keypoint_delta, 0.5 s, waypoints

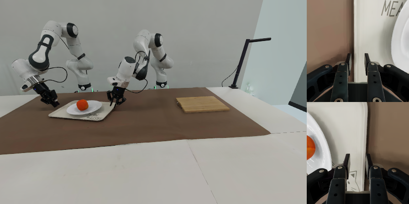R -681 407 893, 56 83 -9, -81 56 13, 28. L -282 412 886, -43 90 8, -89 -43 14, 26. Camera 453, 0 40 92, 100 1 0

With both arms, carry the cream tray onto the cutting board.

R506522500496503501503498500 L494520502503501499495498500
